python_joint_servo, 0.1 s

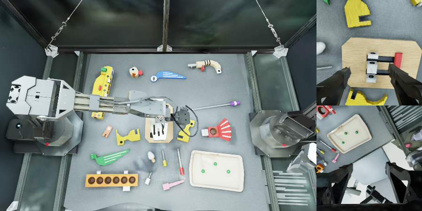R joints 52 -38 18 0 92 -1, -167 -343 317, -23 18 -95, -58 -81 -1, 60. L joints 2 22 0 1 72 -2, 19 48 85, 0 6 -100, 100 6 1, 59. Camera -146 29 828, 32 1 -95, 1 -100 0
right.servo_j([0.904, -0.660, 0.306, 0.005, 1.607, -0.019])
right.gripper.move(0.060)
left.servo_j([0.040, 0.376, -0.003, 0.012, 1.249, -0.040])
left.gripper.move(0.059)

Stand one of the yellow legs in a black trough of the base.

left.servo_j([0.019, 0.349, 0.085, -0.007, 1.307, -0.121])
left.gripper.move(0.060)
